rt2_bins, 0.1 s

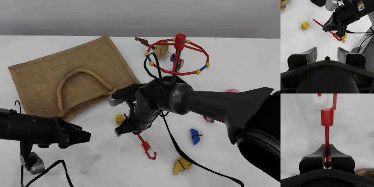R 287 40 67, 8 22 -97, -58 80 14, 6. L 225 168 163, 18 -73 -66, -52 -64 56, 44. Camera 4 1 698, 54 4 -84, 3 -100 -2

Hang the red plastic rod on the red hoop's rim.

0 127 132 133 137 127 117 255 128 128 128 128 128 128 139
